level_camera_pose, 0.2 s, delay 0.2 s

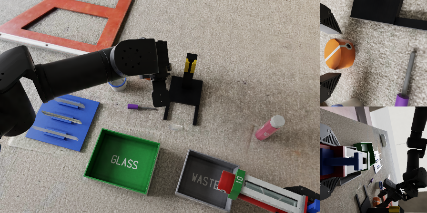R 289 634 28, -89 27 37, 42 15 90, 52. L -32 730 471, -6 85 52, -99 0 -12, 77. Camera 761, 0 91 41, 100 0 0
R572658257411527537542515590052 L492683368494585552401500488077

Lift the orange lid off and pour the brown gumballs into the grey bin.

R572656257415539535543514589038 L492679368493585552401500487078
